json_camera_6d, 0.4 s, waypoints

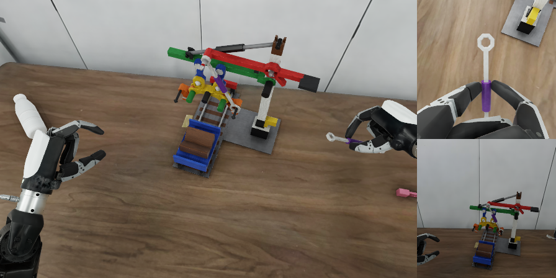R 309 5 706, -47 46 76, -7 -87 49, 11, tips -7 140 175, -4 171 170, -12 129 110, -34 125 105, -51 127 109. L -223 8 668, 92 -11 38, -2 -97 -24, 31, tips 53 130 170, 49 182 163, 41 132 105, 62 128 97, 78 128 96. Camera 759, -1 -47 -88
{"right": {"position": [0.309, 0.005, 0.706], "rotation": [-0.882, -0.176, -0.437, -0.067, -0.872, 0.486], "gripper": 0.011, "thumb": [-0.007, 0.140, 0.175], "index": [-0.004, 0.171, 0.170], "middle": [-0.012, 0.129, 0.110], "ring": [-0.034, 0.125, 0.105], "little": [-0.051, 0.127, 0.109]}, "left": {"position": [-0.223, 0.008, 0.668], "rotation": [-0.397, -0.209, 0.894, -0.019, -0.972, -0.236], "gripper": 0.031, "thumb": [0.053, 0.130, 0.170], "index": [0.049, 0.182, 0.163], "middle": [0.041, 0.132, 0.105], "ring": [0.062, 0.128, 0.097], "little": [0.078, 0.128, 0.096]}}

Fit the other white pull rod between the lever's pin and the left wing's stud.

{"right": {"position": [0.169, 0.017, 0.659], "rotation": [-0.602, -0.115, -0.790, -0.351, -0.851, 0.391], "gripper": 0.000, "thumb": [-0.007, 0.140, 0.175], "index": [-0.004, 0.171, 0.170], "middle": [-0.012, 0.129, 0.110], "ring": [-0.034, 0.125, 0.105], "little": [-0.051, 0.127, 0.109]}, "left": {"position": [-0.166, 0.052, 0.651], "rotation": [0.040, -0.049, 0.998, -0.056, -0.997, -0.046], "gripper": 0.029, "thumb": [0.053, 0.130, 0.170], "index": [0.049, 0.182, 0.163], "middle": [0.041, 0.132, 0.105], "ring": [0.062, 0.128, 0.097], "little": [0.078, 0.128, 0.096]}}
